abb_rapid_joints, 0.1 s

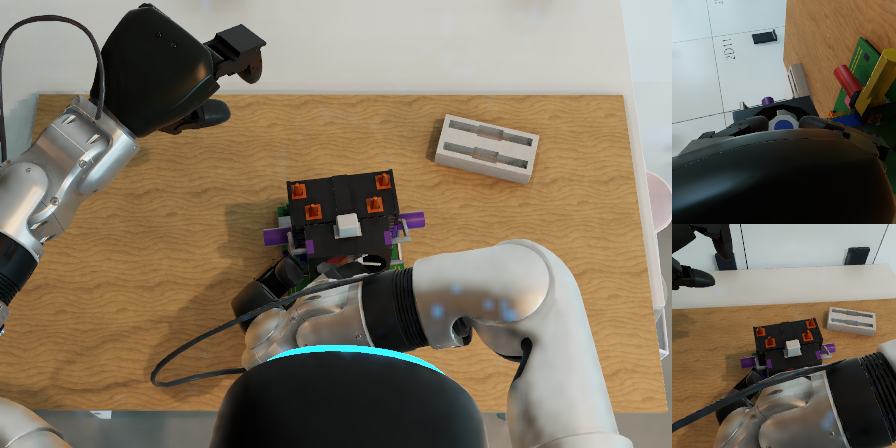R joints -80 -5 98 3 -56 -24 63, 258 14 108, 68 -69 -25, -7 27 -96, 22, tips -30 69 134, -29 98 126, -56 40 57. L joints -45 64 -45 8 18 -14 13, 378 126 225, 40 -40 -82, 56 -60 57, 27, tips 2 65 132, 5 99 134, 43 42 57. Camera 0 0 859, 38 4 -92, 9 -100 -1
T_ROB_R: MoveAbsJ [-80.3,-4.6,97.7,3.4,-56.3,-23.6,62.7], vmax, fine, tool0;
T_ROB_R: g_MoveTo 22.0;
T_ROB_R: Set_thumb [-30.0,69.5,134.4];
T_ROB_R: Set_index [-28.7,98.5,126.4];
T_ROB_R: Set_middle [-56.4,40.4,56.9];
T_ROB_L: MoveAbsJ [-45.4,64.2,-44.6,7.9,18.2,-13.6,13.4], vmax, fine, tool0;
T_ROB_L: g_MoveTo 26.9;
T_ROB_L: Set_thumb [1.9,65.3,131.5];
T_ROB_L: Set_index [4.6,99.4,134.1];
T_ROB_L: Set_middle [43.5,42.1,57.1];

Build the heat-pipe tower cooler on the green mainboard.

T_ROB_R: g_MoveTo 0.0;
T_ROB_R: Set_thumb [-30.1,69.6,134.4];
T_ROB_R: Set_index [-28.8,98.8,126.4];
T_ROB_R: Set_middle [-56.3,40.4,56.8];
T_ROB_L: MoveAbsJ [-45.1,64.5,-44.2,7.8,18.8,-13.4,13.7], vmax, fine, tool0;
T_ROB_L: g_MoveTo 33.2;
T_ROB_L: Set_thumb [1.6,66.0,131.3];
T_ROB_L: Set_index [4.5,98.7,133.9];
